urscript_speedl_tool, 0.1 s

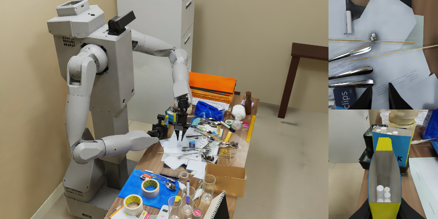R 1 1271 1665, 33 29 90, 94 0 -34, 25. L 93 1225 1483, -10 92 -39, -97 0 24, 20. Camera 1310, 0 56 83, 100 0 0

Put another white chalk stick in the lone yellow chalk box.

speedl(in_tool([0.000, 0.000, 0.000, 0.00, 0.00, 0.00]), a=5) # right
rq_move(192) # right
speedl(in_tool([0.077, -0.067, 0.067, 0.01, -0.13, -0.11]), a=5) # left
rq_move(196) # left
